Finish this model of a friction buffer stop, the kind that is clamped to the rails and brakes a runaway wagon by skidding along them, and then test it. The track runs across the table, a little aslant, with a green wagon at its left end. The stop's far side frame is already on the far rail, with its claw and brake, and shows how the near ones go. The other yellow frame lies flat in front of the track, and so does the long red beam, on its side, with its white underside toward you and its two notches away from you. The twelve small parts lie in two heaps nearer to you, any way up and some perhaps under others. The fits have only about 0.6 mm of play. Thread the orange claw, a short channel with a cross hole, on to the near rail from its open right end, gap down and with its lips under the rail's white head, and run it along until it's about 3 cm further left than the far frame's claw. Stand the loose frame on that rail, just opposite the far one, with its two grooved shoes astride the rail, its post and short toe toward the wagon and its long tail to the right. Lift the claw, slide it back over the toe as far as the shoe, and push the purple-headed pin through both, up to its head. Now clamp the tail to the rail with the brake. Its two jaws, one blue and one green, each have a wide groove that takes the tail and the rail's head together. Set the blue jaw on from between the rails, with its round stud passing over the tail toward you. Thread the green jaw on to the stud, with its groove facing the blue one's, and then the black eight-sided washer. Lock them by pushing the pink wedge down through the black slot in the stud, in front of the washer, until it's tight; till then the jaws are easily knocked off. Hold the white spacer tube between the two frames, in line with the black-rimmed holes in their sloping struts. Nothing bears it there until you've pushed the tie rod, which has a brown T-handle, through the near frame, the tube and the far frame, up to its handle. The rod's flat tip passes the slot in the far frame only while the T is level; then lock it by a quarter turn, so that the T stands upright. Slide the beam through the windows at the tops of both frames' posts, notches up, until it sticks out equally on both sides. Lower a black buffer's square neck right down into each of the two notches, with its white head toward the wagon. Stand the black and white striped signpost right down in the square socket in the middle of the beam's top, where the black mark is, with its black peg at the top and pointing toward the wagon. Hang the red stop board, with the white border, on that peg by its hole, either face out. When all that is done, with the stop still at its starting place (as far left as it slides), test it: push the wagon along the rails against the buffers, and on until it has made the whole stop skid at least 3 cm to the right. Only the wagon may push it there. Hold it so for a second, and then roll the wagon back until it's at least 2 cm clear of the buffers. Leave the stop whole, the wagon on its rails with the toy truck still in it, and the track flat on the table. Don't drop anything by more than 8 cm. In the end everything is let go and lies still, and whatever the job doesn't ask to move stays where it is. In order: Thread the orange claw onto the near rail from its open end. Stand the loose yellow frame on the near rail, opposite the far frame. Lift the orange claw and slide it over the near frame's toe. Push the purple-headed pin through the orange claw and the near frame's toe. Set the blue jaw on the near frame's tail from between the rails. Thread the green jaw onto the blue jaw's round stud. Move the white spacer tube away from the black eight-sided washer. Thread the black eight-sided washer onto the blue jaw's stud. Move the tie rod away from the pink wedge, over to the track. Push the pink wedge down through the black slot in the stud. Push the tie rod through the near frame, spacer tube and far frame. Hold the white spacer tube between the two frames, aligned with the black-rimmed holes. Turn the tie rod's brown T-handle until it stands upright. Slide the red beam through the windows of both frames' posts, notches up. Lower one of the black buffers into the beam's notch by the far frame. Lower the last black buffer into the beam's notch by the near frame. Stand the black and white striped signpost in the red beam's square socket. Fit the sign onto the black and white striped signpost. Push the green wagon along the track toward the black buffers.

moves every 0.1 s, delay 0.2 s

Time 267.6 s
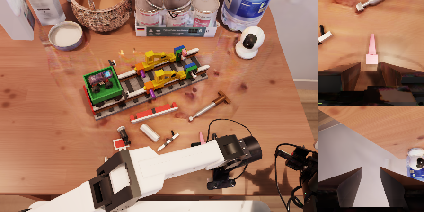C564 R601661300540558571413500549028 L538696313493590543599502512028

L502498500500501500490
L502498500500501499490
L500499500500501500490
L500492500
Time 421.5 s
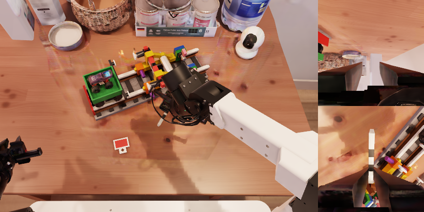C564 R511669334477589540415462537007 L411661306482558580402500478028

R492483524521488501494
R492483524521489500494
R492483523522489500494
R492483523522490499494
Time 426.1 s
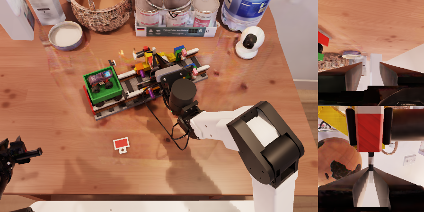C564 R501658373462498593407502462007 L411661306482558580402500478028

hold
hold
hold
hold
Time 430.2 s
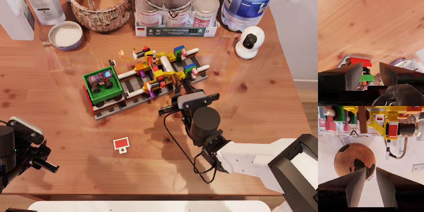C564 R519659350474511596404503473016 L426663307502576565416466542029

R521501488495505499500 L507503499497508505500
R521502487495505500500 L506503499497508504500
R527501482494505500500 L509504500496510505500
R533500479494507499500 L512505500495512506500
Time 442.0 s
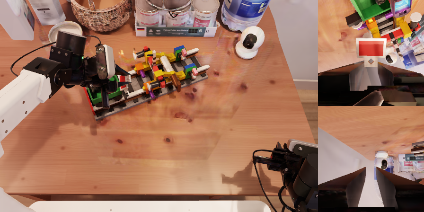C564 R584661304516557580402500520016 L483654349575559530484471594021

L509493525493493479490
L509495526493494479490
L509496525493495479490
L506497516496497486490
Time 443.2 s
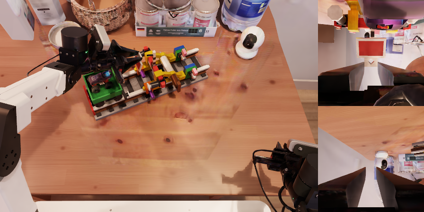C564 R584661304516557580402500520016 L490655368589528537461503592021

L507502507
L505502505
L502500503
L501498503
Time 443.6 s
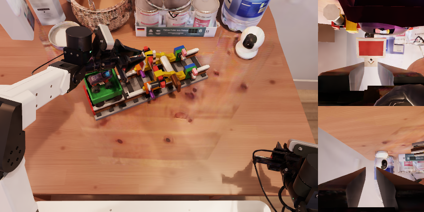C564 R584661304516557580402500520016 L492656369589527536462503592021

L501498503
L501499503
L501499503
L501499502
hold
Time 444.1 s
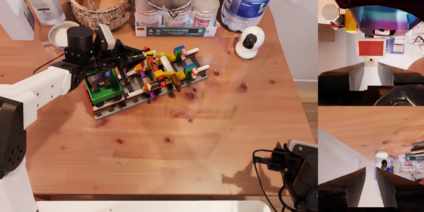C564 R584661304516557580402500520016 L492656370589527536462503592021

hold
hold
hold
L503499500501501500490
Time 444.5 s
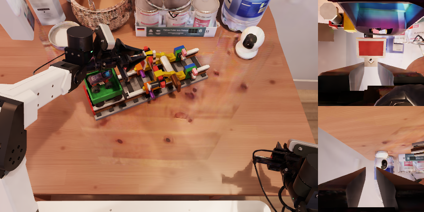C564 R584661304516557580402500520016 L492655370589526537461502592021

L505499501
L506500501
L505501502
L505502502
L505502502
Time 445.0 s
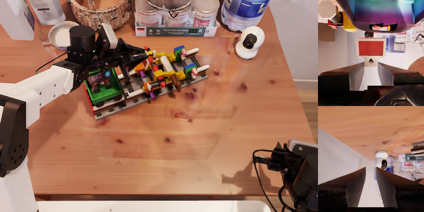C564 R584661304516557580402500520016 L494655370590526536462502593021

L503501501
hold
hold
hold
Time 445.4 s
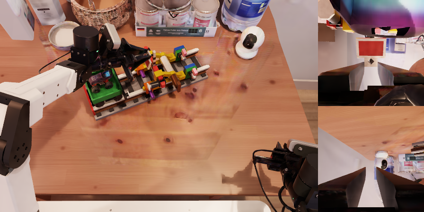C564 R584661304516557580402500520016 L496656371590526536462502593021

L502501501
L504501502
L505502502501501500490
L504502502
L502501501
hold
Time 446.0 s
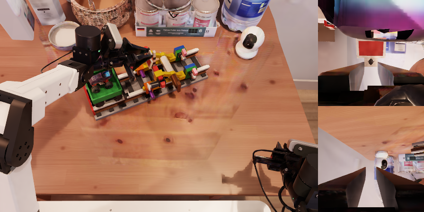C564 R584661304516557580402500520016 L497656372590526536463501593021

hold
hold
R490498504502497500500 L501500499500501500514
R480497508503494499500 L501500499500501500509
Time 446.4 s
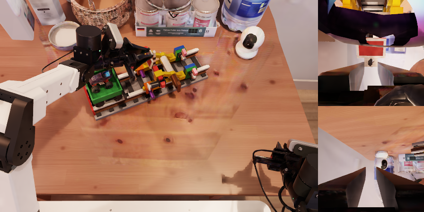C564 R584661304516557580402500520016 L497657372590525536463501593021

R473501511504493499500 L500501499500501500505
R470507513505494499500
R469508513505494499500
R470507514505495499484 L495500498
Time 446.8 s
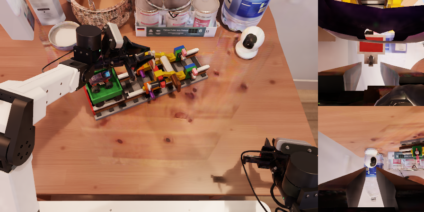C564 R575661307509554584400501509016 L498656372590525535463501593030

R469507515506495500484 L489498497499499500500
R468508515506495501500 L486497496
R481503510504498501500 L490495498
R481503510504497501500 L491496496
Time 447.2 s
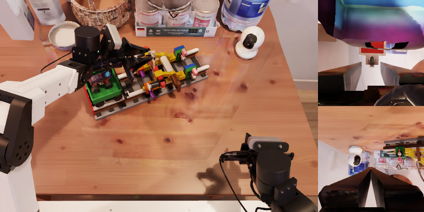C564 R562665312501549587400503499000 L496656371590525535464501593030

R474507512504496500500 L489496494
R467510514505494501500 L487494493
R480504510505497501500 L491495496
R480503510505497502500 L488496491499495501500
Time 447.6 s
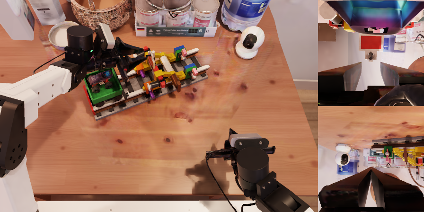C564 R552668317495546589400503492000 L492655370590525535463502593030

R474507512504496501500 L481496486497491502500
R467510514504494501500 L476493487497488502500
R479503510504496501500 L483495493498492501500
R479501511505496501500 L482499491497491501500
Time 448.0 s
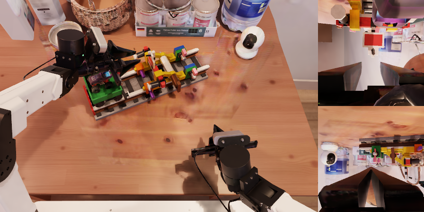C564 R542672321489542590401502486000 L487653366587527540457502590030

R472505513505495501500 L477502485496488502500
R466509515505493501500 L473500482496485502500
R479502510504496502500 L483499490497490501500
R478502510504495502500 L482501489497490501500
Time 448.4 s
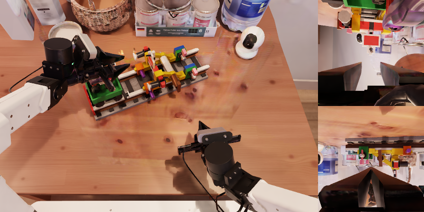C564 R533675326483539591402503480000 L479652360581531550447504584030

R472507512504494501500 L476503483496488501500
R466510514505492501500 L471502480496485502500
R465509516505492502500 L469502479496484502500
R466509517505492503500 L468504478495484502500
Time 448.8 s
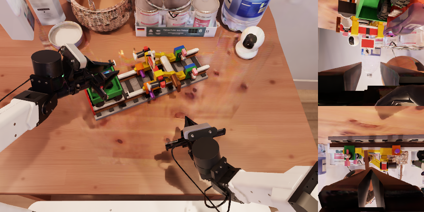C564 R523677331476534591403502474000 L471653354573534559436505576030

R469509516504492502500 L470504479495485501500
R475508515504493502500 L470505478495485501500
R479508514503494501500 L469505476496485501500
R483508514503495501500 L470505477496485502500
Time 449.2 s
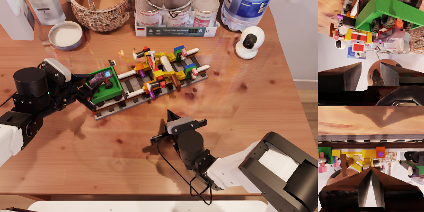C564 R510681338466528590406500465000 L460654346560539570423506563030

R488507511501496500500 L470506477496485502500
R493507508 L469506476496484501500
R495507507 L469506476495484501500
R498508504 L469506476495485501500
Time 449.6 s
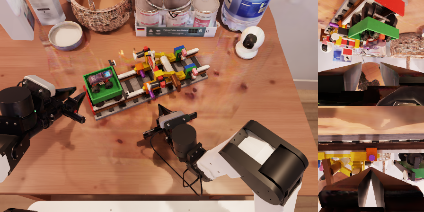C564 R504682343461524589408499460000 L449655337545544578412506548030

R500508501 L469507474495484502500
R501508499 L471507475496485502500
R501507499 L470507475496485501500
R501506499 L469507474496484501500
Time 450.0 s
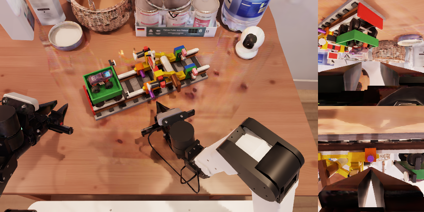C564 R503682345461524589408499460000 L438656328529548583405506530030

R501506499 L472507476496485501500
R501505499 L472507476496484501500
R501504499 L472507476496484502500
R501502499 L475506478496485502500
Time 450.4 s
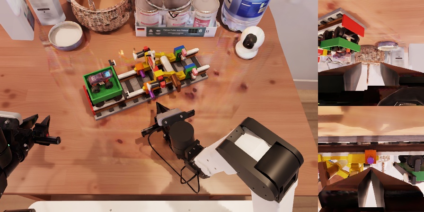C564 R503683345461525589409499459000 L427658319513552585401505512030

L479505481497487501500
L482504485498488501500
L485503487498490501500
L487503489499491501500
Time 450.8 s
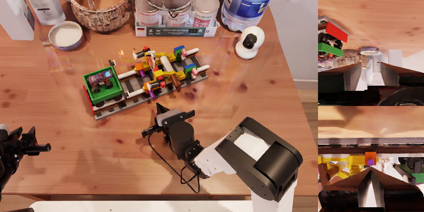C564 R503684344461525588409500459000 L418660312497555583400502495030

L490502491499493500500
L493501494500495500500
L494500495500495500500
L493499495500494501500
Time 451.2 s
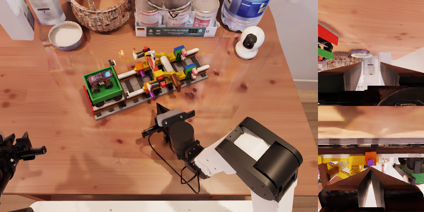C564 R503684344461525588409500459000 L415661309490557581401501486030

L491500493500494501500
L491499493500494501500
L494499495500496501500
L497498498
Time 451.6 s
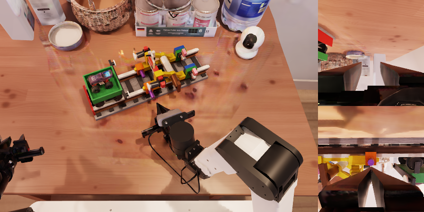C564 R503684344461525588409500459000 L412661307484558580402500481030

L498497499
L498497499
L498497499
L498497499
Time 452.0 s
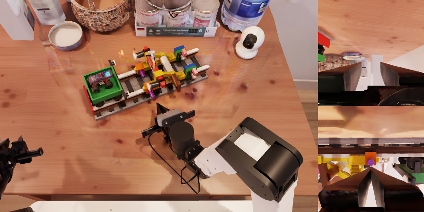C564 R503684344461525588409500459000 L411662306483559579402500479030

L499498500
hold
hold
hold
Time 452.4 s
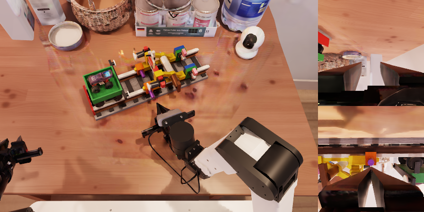C564 R503684344461525588409500459000 L411661306482558579402500478030

hold
R498502505
R495504510
R494505512
R494505511
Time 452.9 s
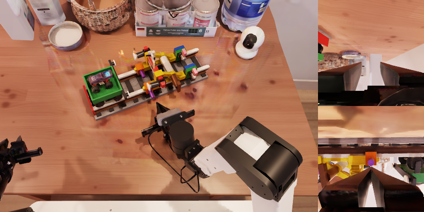C564 R503684346461525588409500459000 L411661306482558579403500478030

R496504509
R497503507
R497501505
R497501505
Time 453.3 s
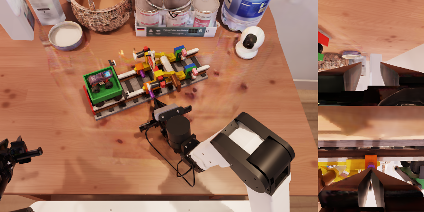C564 R501685349461525588409500459000 L411661306482558579403500478030

R498502503
R499502502
R500501499
R501501496
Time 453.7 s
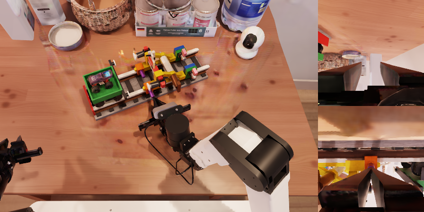C564 R501686350461525588409500459000 L411661306482558579403500478030

R501501495
R501499495
R501497495
R501497497
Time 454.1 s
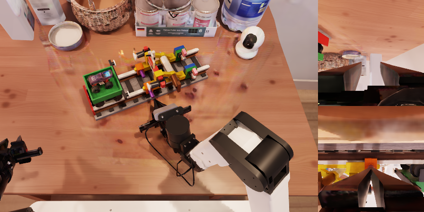C564 R501687349460526588409500459000 L411661306482558580403500478030

R500498499
hold
hold
R507496492500502500500 L506496504498499497500
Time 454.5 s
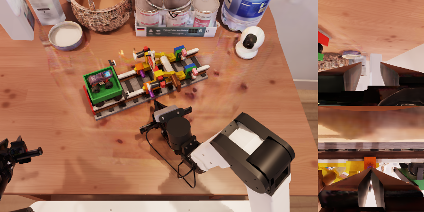C564 R502686348460526588409500459000 L411661306482558580403500478030

R515494484499503499500 L512491508495499495500
R523491481498505499500 L520494514492497493483
R529492481496507498500 L525499517490495492483
R531493482495508498500 L526500517490494491491
R532493483495508498500 L525500518491494493500
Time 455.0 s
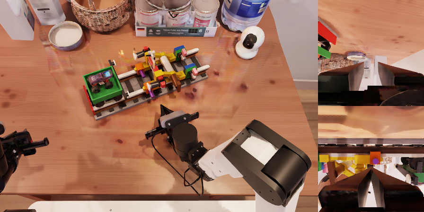C564 R508683342464528589407501462000 L418658311486564575402504479018

R533494484496508498500 L527502519491494495500
R534494484496508498500 L528503519491494496500
R524497490497506499500 L517503512494495497500
R524496490496506499500 L516503512494495498500
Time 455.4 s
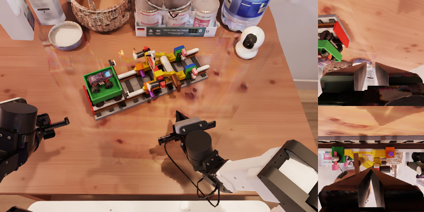C564 R520679335473533590404502471000 L430658319488574566404509473013

R529494487496507499500 L521503516493495500500
R534493486496508499500 L527505520492495500500
R524498490496506499500 L516504512494496500500
R524497490496505499500 L514505512495496501500
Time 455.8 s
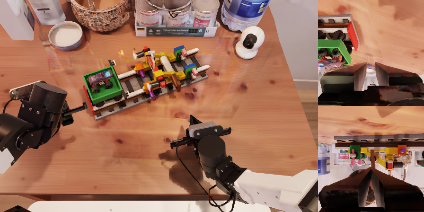C564 R530676330480536591402502478000 L439658326487579560406509468013

R530495487496506499500 L519506516494496503500
R534493485495507499500 L524509521494496503500
R522498489495505498500 L513507512495497503500
R523499489495505498500 L507509509496497503500
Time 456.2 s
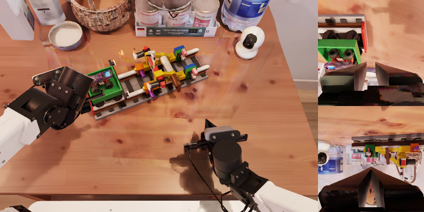C564 R540673325487539591401502485000 L448659333485583554407507464013

R530495487496506499500 L506511512497497504500
R535493484496507500500 L508514515496497505500
R522499488495504499500 L505509510497498504500
R522499488495504499500 L499509505498498503500
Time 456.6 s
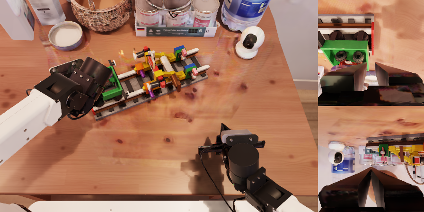C564 R551669320494542590400502493000 L454662338482584550408503461013

R528493487495506500500 L495510504499498503500
R533489485496507501500 L494512505499499503500
R521495489496504500500 L495509503
R520496489496504500500 L495506500
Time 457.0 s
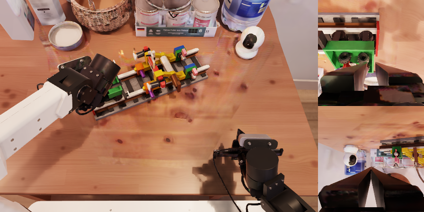C564 R561667315501547588400502500000 L455665341480585550408502460013

R526491487496505500500 L496505498
R529489486496506500500 L496505498498500502500
R519494489497503500500 L496504498
R515495491497502501500 L496504498498500502500
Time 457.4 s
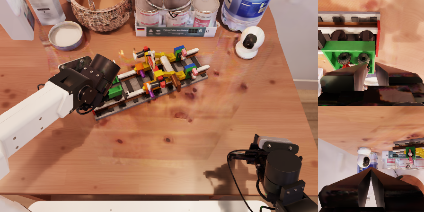C564 R571665311508551586400501509000 L455666342480584550408502460013

R514493493498503501500 L497504498
R513492494498503500500 L497503499
R511494494498502500500 L498501499
R508494495499501501500
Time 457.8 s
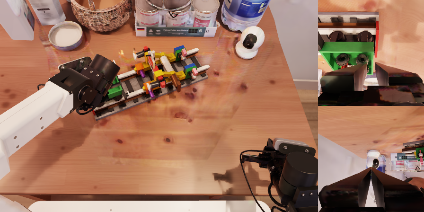C564 R578664307512555583401501514000 L455666342479585549408501460013

R504495497
R504495498500501500500
R505495497
R507494497500502500500
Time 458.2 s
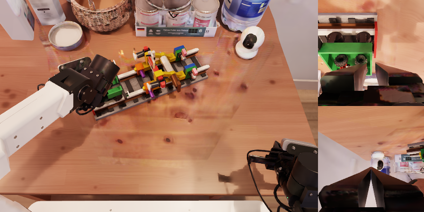C564 R581663305514557581401500517000 L454667342478585549408500460013

R506494497
R504494498
R501496499
R499496500
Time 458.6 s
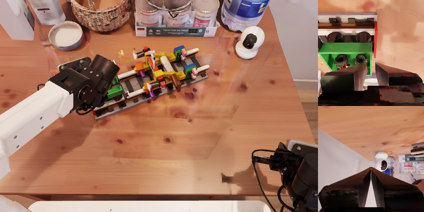C564 R584662304516558580402500520000 L454667342478585549408500460013

R499496500
R499496500
R499496500
R500497500
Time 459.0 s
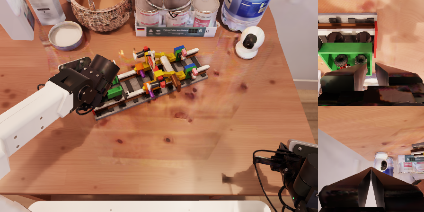C564 R584662304516558580402500519000 L454667342478585549408500460013

R500498500
hold
hold
hold
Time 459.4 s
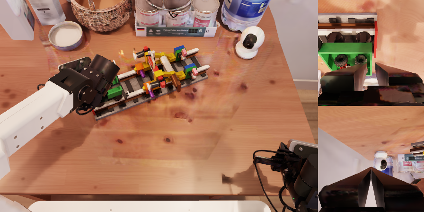C564 R584661304515557581402500519000 L454667342478585549408500460013

hold
L499505503
L497510505
L496513508
L497513509
L499512508
L500511507
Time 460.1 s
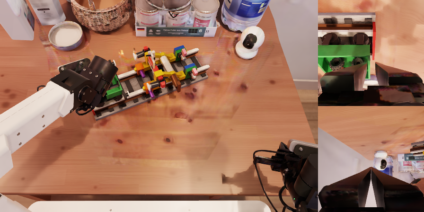C564 R584661304515557581402500519000 L452670343477585548409499459013

L501507505500500500494
L502503503500500500494
hold
hold
